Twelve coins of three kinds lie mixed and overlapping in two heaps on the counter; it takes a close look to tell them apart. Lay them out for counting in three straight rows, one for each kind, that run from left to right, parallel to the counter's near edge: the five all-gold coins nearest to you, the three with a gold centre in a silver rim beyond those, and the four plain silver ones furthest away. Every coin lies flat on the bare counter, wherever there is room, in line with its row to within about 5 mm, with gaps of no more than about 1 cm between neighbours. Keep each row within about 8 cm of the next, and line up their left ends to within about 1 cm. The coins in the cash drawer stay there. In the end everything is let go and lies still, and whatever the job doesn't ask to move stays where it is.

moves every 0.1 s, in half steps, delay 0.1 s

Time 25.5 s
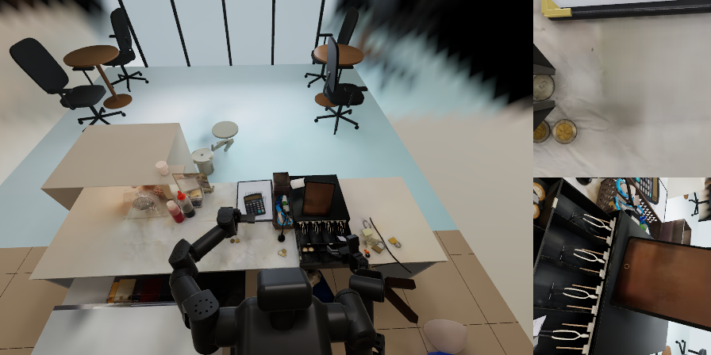C551 R589773367473555579594499533107e592769250 L456807396500600501505500400024e419737322

L510522501
L498516500500500500514
L502508500500500500507
L504504502
L504502502
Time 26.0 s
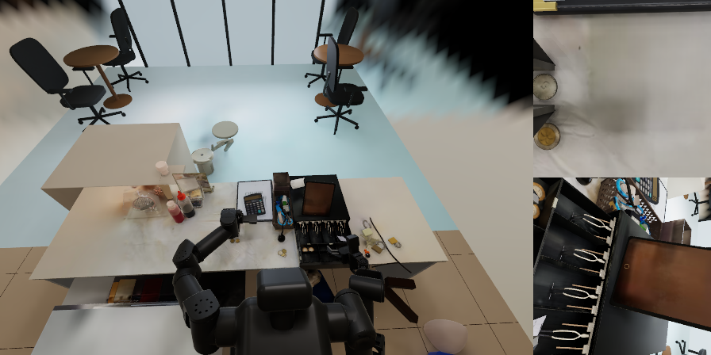C551 R589773367473555579594499533107e592769250 L458810396500600500506500400032e422739323

hold
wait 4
L500490500
L500478500
L482472497
L466474494
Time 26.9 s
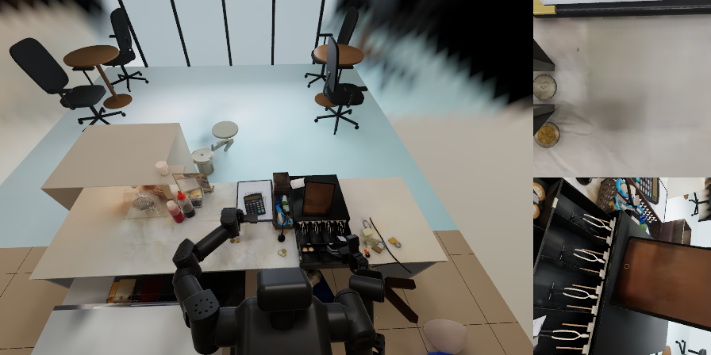C551 R589773367473555579594499533107e592769250 L458808396501600500506500400032e421738322

L435470485
L413464482
L399474479
L403486477
L427496481
